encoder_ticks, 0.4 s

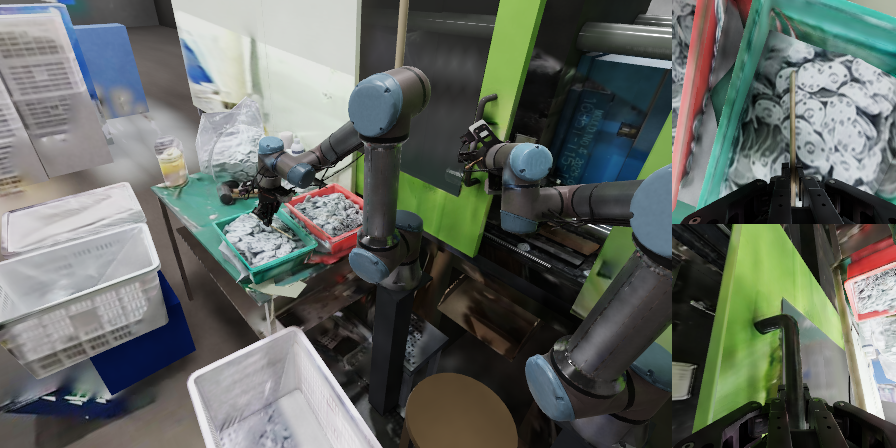R joints 150 -96 127 -190 -94 3, 193 250 399, 54 77 -34, -82 57 0, 19. L joints 193 -89 129 -142 -89 -2, -233 724 104, -5 20 -98, -96 -27 0, 9. Camera -730 -274 823, 52 65 -56, 78 -63 0
3753,961,3490,-118,977,2076,19,4242,1039,3516,436,1033,2025,9

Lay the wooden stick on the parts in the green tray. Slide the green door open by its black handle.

3776,1020,3435,-122,968,2080,0,4244,1065,3531,397,1033,2027,0
